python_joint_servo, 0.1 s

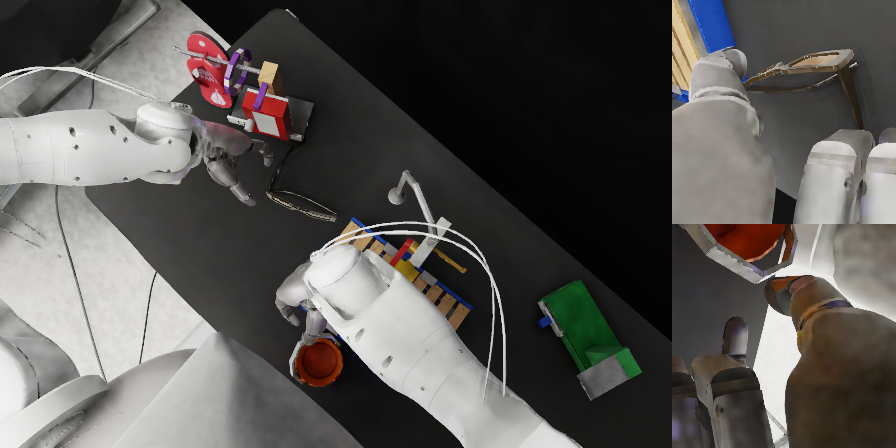R joints 99 -4 -31 89 -91 32 18, 225 72 122, -41 -42 -81, -19 -83 52, 25, tips -41 -82 195, -38 -112 194, -19 -80 96, 0 -82 92, 20 -87 81. L joints 99 -83 -36 104 -62 8 -18, 354 326 104, -18 -50 -85, 77 46 -44, 85, tips -55 54 200, -56 153 198, -17 78 100, 1 80 93, 21 83 84. Camera 261 25 998, 15 14 -98, 68 -73 0
right.servo_j([1.723, -0.068, -0.547, 1.549, -1.581, 0.566, 0.308])
right.gripper.move(0.025)
right.move_thumb(-0.041, -0.082, 0.195)
right.move_index(-0.038, -0.112, 0.194)
right.move_middle(-0.019, -0.080, 0.096)
right.move_ring(0.000, -0.082, 0.092)
right.move_little(0.020, -0.087, 0.081)
left.servo_j([1.733, -1.446, -0.635, 1.815, -1.086, 0.143, -0.306])
left.gripper.move(0.085)
left.move_thumb(-0.055, 0.054, 0.200)
left.move_index(-0.056, 0.153, 0.198)
left.move_middle(-0.017, 0.078, 0.100)
left.move_ring(0.001, 0.080, 0.093)
left.move_little(0.021, 0.083, 0.084)

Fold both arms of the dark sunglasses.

right.gripper.move(0.028)
right.move_index(-0.037, -0.112, 0.194)
left.servo_j([1.696, -1.445, -0.655, 1.833, -1.084, 0.010, -0.309])
left.gripper.move(0.087)
left.move_thumb(-0.055, 0.055, 0.200)
